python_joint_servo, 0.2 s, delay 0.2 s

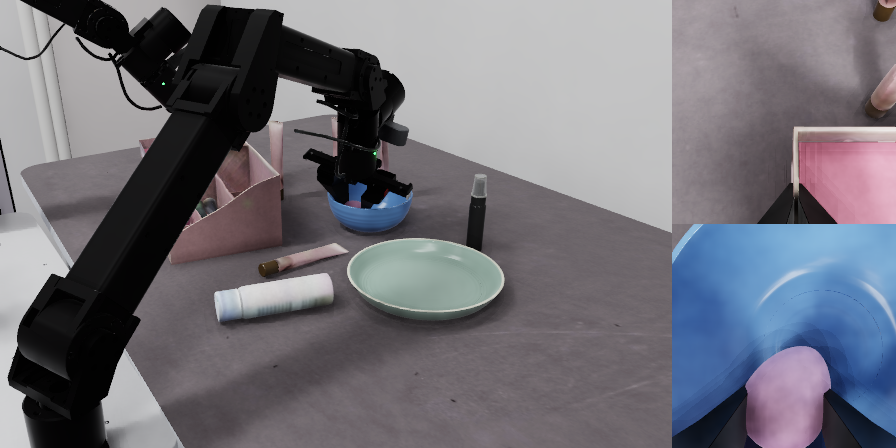R joints 24 140 123 -52 -11 1, 494 -46 32, 22 32 -92, 45 -87 -19, 33. L joints -12 86 54 -18 1 0, 383 223 111, 63 -13 -77, -21 -98 0, 2. Camera -55 -793 415, 52 75 -40, 82 -57 0
right.servo_j([0.425, 2.448, 2.148, -0.908, -0.186, 0.015])
right.gripper.move(0.033)
left.servo_j([-0.217, 1.493, 0.934, -0.317, 0.009, 0.004])
left.gripper.move(0.002)

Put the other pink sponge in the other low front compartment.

right.servo_j([0.420, 2.405, 2.221, -1.031, -0.192, 0.002])
right.gripper.move(0.030)
left.gripper.move(0.000)
